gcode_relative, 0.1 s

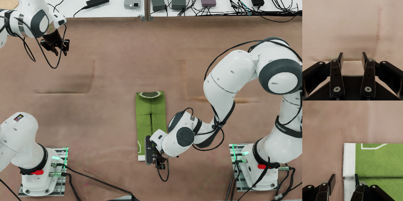R 4 -17 27, -1 31 -95, 100 3 0, 42. L 514 453 211, -1 0 -100, -3 -100 0, 42. Camera -233 20 1125, 45 -2 -89, -3 -100 1

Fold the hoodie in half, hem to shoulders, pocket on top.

T1 G91 G1 X-0.1 Y0.8 Z-0.1 A0.0 B0.0 C0.0 S42.8
T2 G91 G1 X0.0 Y0.0 Z0.0 A0.0 B0.0 C0.0 S42.1
